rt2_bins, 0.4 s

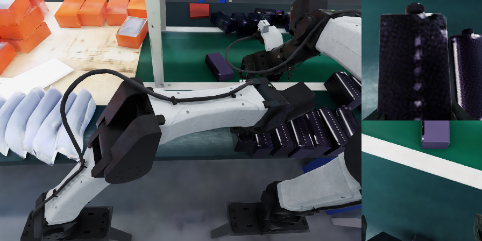R 380 -265 185, 53 19 -83, 32 -95 -1, 97. L 248 -221 102, 54 -14 -83, -8 -99 11, 42. Camera -64 -7 563, 57 -5 -82, -4 -100 3

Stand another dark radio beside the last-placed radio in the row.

0 126 137 118 130 132 131 0 128 125 118 127 127 132 255
